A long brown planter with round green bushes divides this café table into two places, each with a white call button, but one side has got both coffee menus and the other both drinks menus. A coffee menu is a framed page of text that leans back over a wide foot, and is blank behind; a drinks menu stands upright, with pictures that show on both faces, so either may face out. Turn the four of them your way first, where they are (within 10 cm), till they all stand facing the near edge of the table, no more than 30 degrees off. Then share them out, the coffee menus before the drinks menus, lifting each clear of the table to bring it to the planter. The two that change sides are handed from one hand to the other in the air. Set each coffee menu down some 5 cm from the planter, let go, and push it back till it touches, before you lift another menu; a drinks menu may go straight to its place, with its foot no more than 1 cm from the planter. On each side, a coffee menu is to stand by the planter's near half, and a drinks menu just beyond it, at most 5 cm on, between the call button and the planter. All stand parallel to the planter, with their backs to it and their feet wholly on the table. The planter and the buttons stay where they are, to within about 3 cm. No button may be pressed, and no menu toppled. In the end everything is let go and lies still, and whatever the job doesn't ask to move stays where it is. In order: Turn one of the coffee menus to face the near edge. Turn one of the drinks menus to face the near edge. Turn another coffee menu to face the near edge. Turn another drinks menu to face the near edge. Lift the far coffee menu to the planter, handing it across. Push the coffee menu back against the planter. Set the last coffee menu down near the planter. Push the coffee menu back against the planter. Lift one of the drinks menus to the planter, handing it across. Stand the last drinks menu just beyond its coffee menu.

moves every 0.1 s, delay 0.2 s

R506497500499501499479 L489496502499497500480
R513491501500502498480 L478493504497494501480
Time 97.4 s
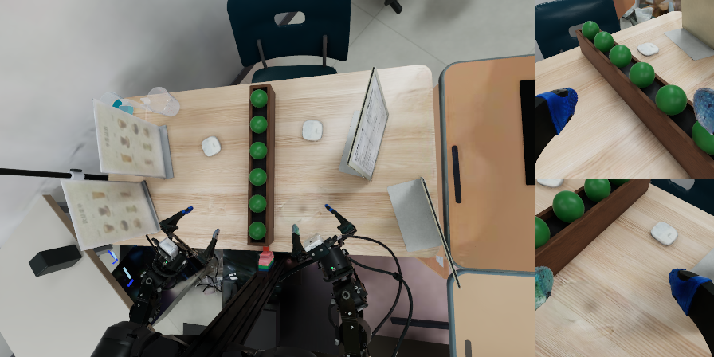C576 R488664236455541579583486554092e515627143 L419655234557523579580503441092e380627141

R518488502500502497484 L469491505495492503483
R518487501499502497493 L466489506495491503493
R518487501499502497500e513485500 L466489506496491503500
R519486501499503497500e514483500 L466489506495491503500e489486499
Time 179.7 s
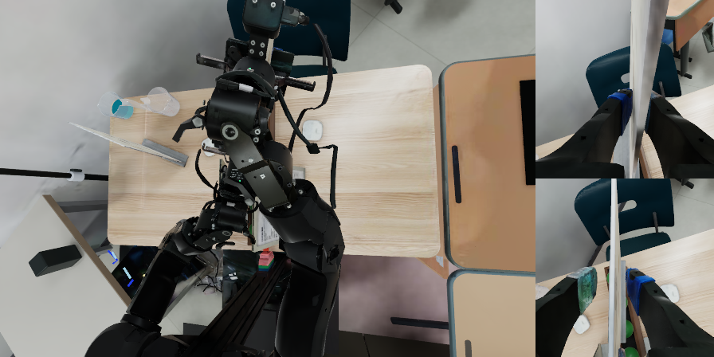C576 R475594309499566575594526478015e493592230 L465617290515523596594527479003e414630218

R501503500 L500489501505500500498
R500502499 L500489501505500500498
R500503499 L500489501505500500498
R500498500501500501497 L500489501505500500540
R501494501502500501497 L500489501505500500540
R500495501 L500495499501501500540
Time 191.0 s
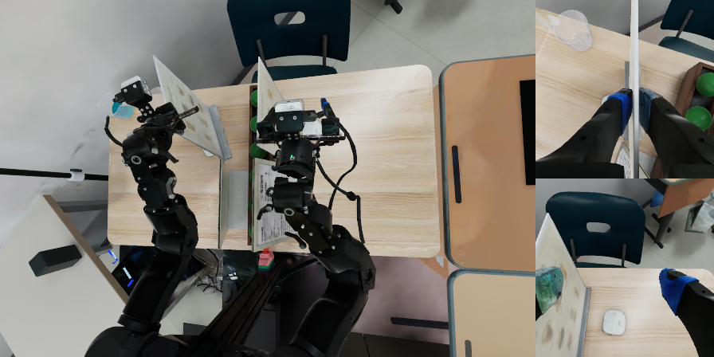C576 R487619296504539592600495498076e509629210 L411628300476574563595505530003e418621223

Re492505500 L527494494505512502498
L533494493505515501498e493509495
L528495494504512500498e490506498
L521505495505509501498
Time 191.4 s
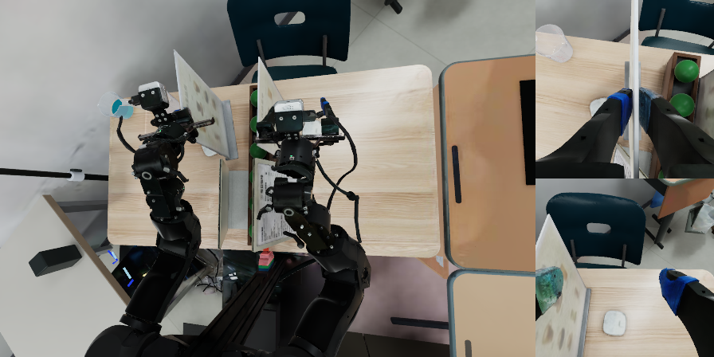C576 R487619296504539592600495498076e508630210 L425627297491571570599503510003e418625221

L520513497505508502498
L520512497503507500498
L514516498501504500498e489507496
L508513501504501500498e485506497
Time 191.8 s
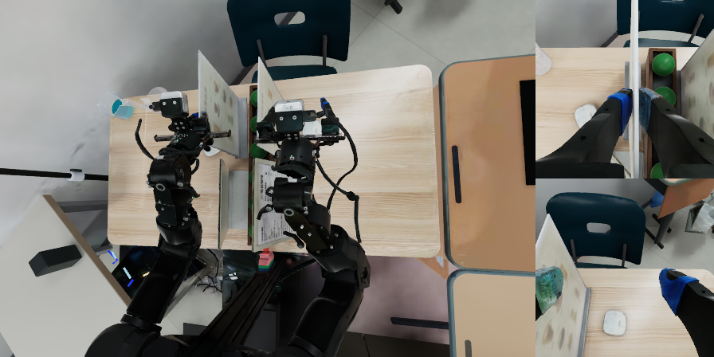C576 R487619296504539592600495498076e508630210 L431631296496569572600504501003e416628219

L504515502503500501498
L504510500
L503507501
L502506502e487501500
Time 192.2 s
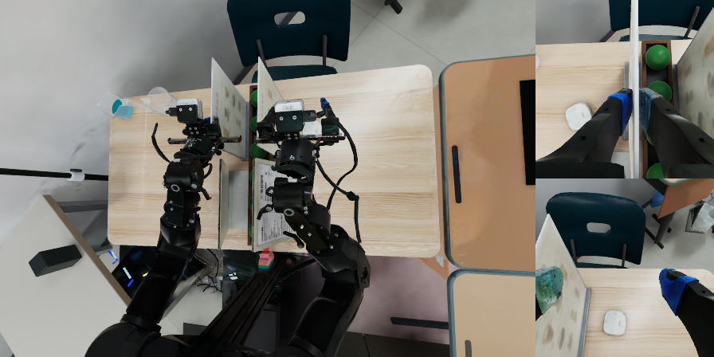C576 R487619296504539592600495498076e508630210 L434637295498569573600504499003e413630218

Re495503501 L502507501e485500501
Re494503501 L501504501
L502501500
L502503498499501499498
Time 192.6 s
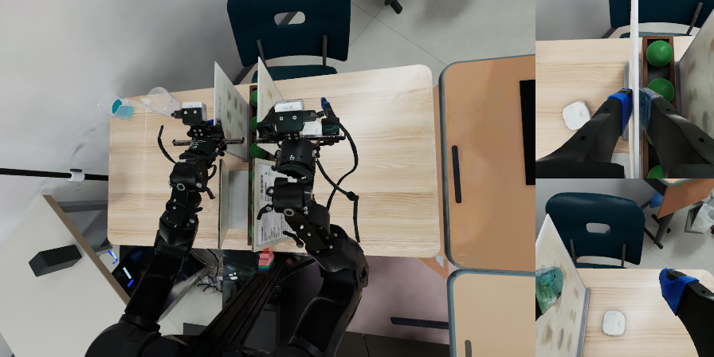C576 R487619296504539592600494498076e507630210 L434641295497569573600504500003e410631217

L502505497
L502506497498501499498e492498502
L502506497498501499540e492497502
L503504497498501500540
L501503498499500501540
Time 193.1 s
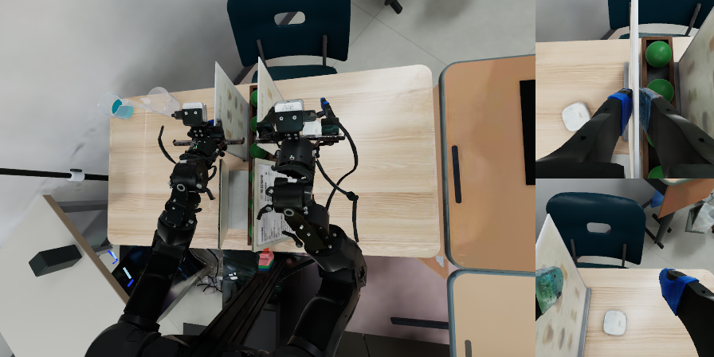C576 R487619296504539592600495498076e507631210 L434641295498568573600504499008e408631217

L500503498499500500523
L501503498499500500510
L500502499
L500503499
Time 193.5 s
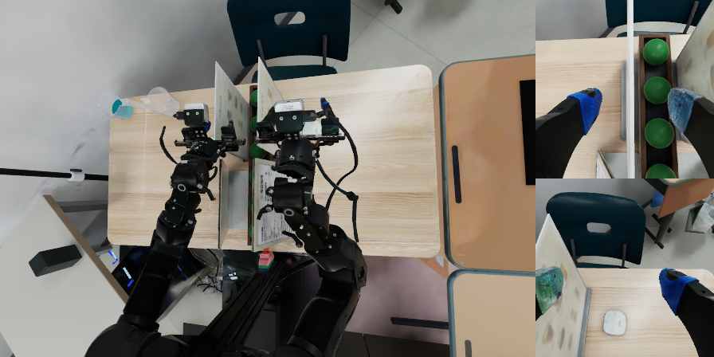C576 R487619296504539592600495498076e507631210 L435642295499569573600503498054e408631218

L500503498
L501502498
L501502498
L501503498
L501503498
L500503498
L500503498
L500503499
L500503499
L501502498
L500502498
L501502498
L501503499
L501503498
L501502498
L501502498
L501502498
L501503498
L501503498
L501503498
L499492496502500500520
L497482493505500500520
L487469489510500500513
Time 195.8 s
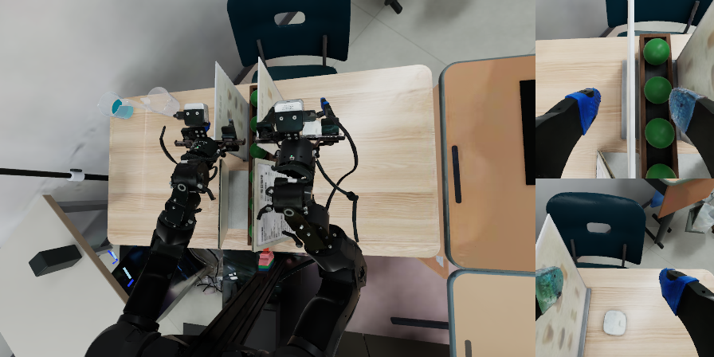C576 R487619296504539592600495498076e507631210 L434641295499569573600503499064e406631217

L479464485512501500500
L472472484511501500500
L469481485510500500500
L470488486508500499500
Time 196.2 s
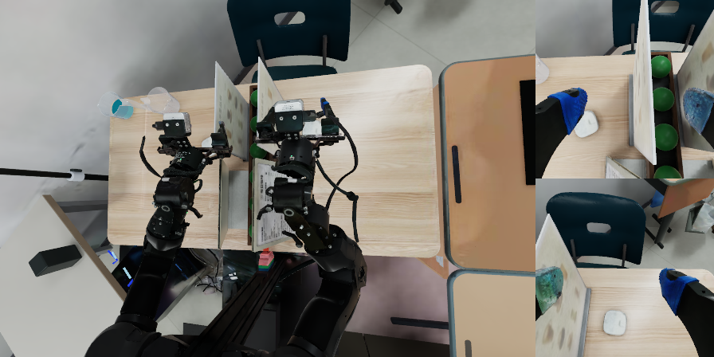C576 R487619296504539592600495498076e507631210 L429629291499558582600504498076e401632216

L482494491504500499500
L484496492504500500500
L483496492504501500500e492508486
L480497492504500500500e491508486
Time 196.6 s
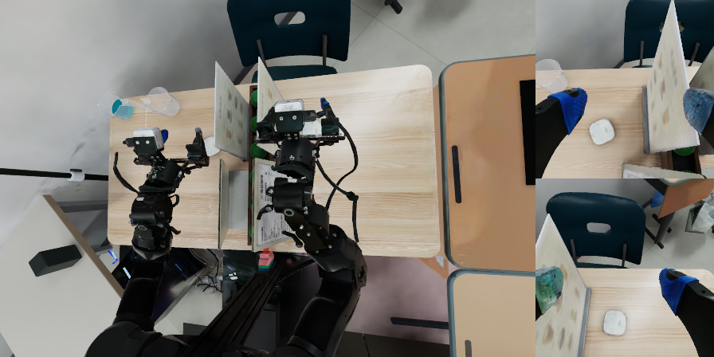C576 R487619296504539592600495498076e507631210 L419624286499549587600504499077e393635210

L484498493503500499500
L487499494
L492499496501500500500
L494499497
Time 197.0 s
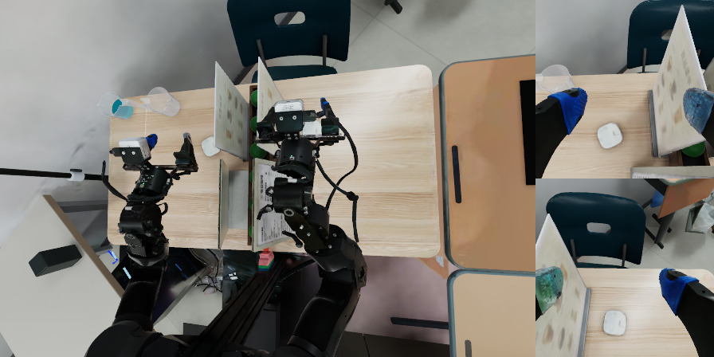C576 R487619296504539592600495498076e507631210 L413622284500545589600504499077e390636207

L494500496501500500500
L492499496502500500500
L493500496
L493500497501500500500
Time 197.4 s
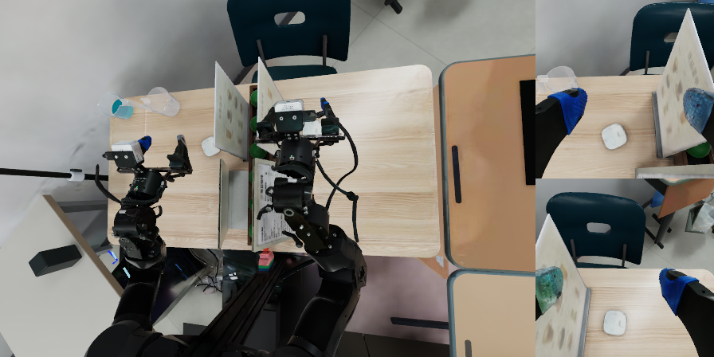C576 R487619296504539592600495498076e507631210 L410621283499543590600504499077e388637205

L494500497
L497501498e492498496
L499502499e493498497
hold
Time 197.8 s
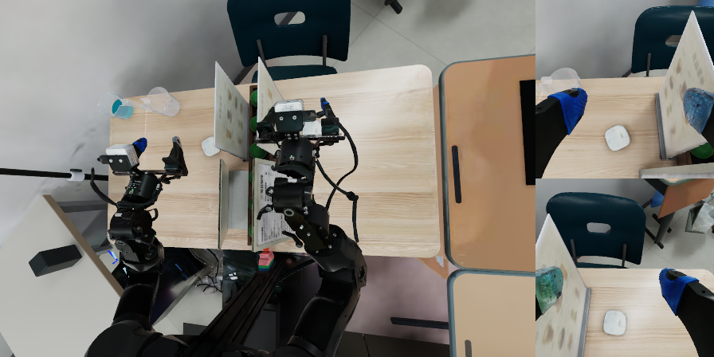C576 R487619296504539592600495498076e507631210 L408620282499541591600503499077e386637203

L502501499
hold
hold
hold
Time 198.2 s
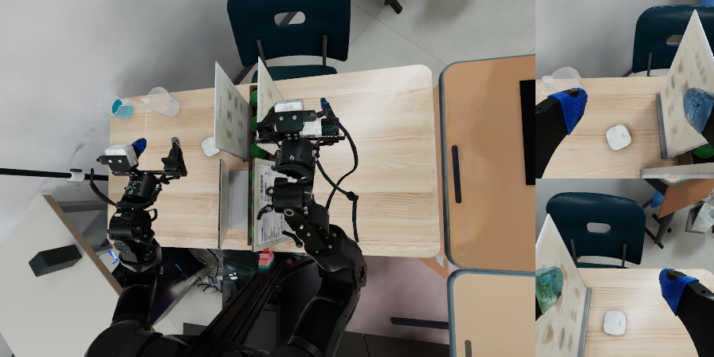C576 R487619296504539592600495498076e507631210 L407621282499542591600504499077e385637203

hold
hold
hold
hold
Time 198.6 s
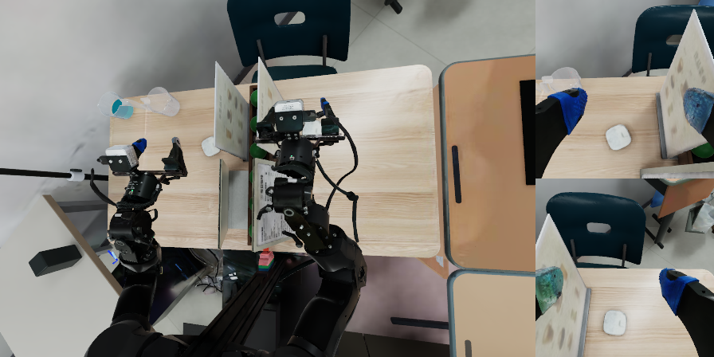C576 R487619296504539592600495498076e507631210 L407621282499542591600504499077e385637203

hold
hold
hold
hold
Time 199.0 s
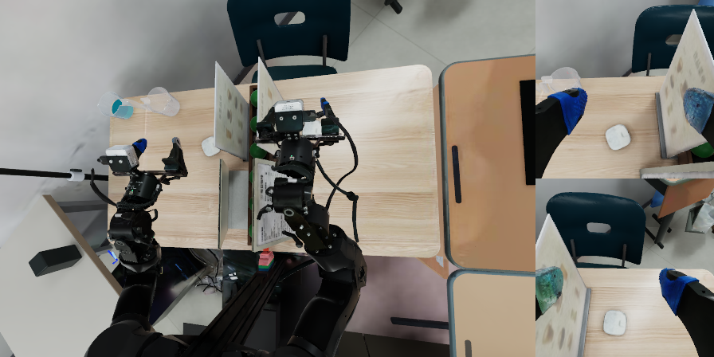C576 R487619296504539592600495498076e507631210 L408621282499542591600504499077e385637203

hold
hold
hold
hold
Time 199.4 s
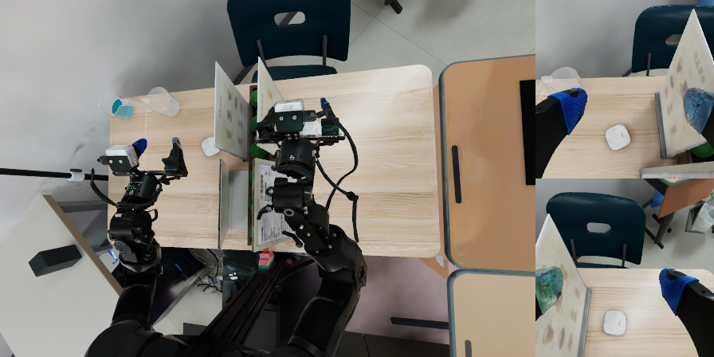C576 R487619296504539592600495498076e507631210 L408621282499542591600504499077e385637203

done
